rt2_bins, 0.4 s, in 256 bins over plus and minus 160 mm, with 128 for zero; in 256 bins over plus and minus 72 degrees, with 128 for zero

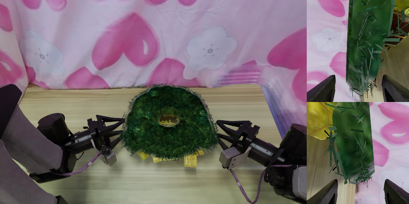R 277 -154 94, 58 78 -24, 32 5 95, 52. L 269 142 86, 50 -86 -14, -28 -1 -96, 52. Camera 55 5 578, 54 8 -84, 9 -100 -4

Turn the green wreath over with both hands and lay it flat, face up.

0 131 134 128 128 128 131 108 131 123 128 129 127 127 107
